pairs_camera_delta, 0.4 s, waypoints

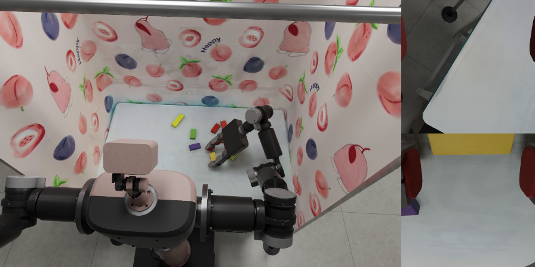R 49 123 1345, -54 51 67, 14 84 -52, 81. L -625 28 1007, 8 -6 99, 83 -55 -10, 105. Camera 1231, 0 -53 -85

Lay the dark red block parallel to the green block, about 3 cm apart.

R: position x=+1 y=-32 z=-42 rotation rx=+1.3 ry=+1.2 rz=-2.8 grip=+1 | L: grip=+1
